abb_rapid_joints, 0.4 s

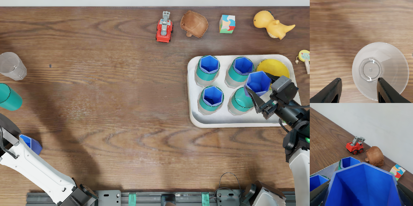R joints -26 64 28 14 -61 -33, 320 -244 237, 80 58 -18, 60 -76 25, 60. L joints 45 139 128 -56 30 40, 444 597 136, 60 -9 -80, -3 -100 9, 37. Camera 35 51 906, 32 -1 -95, -1 -100 1
T_ROB_R: MoveAbsJ [-25.7,64.0,28.2,14.5,-60.6,-33.0], vmax, fine, tool0;
T_ROB_R: g_MoveTo 60.3;
T_ROB_L: MoveAbsJ [45.4,138.8,128.4,-56.2,29.9,40.3], vmax, fine, tool0;
T_ROB_L: g_MoveTo 37.2;

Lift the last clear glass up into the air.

T_ROB_R: MoveAbsJ [-26.9,65.7,24.9,18.3,-63.1,-35.2], vmax, fine, tool0;
T_ROB_R: g_MoveTo 48.9;
T_ROB_L: MoveAbsJ [45.3,140.8,128.9,-54.2,29.5,38.4], vmax, fine, tool0;
T_ROB_L: g_MoveTo 37.7;
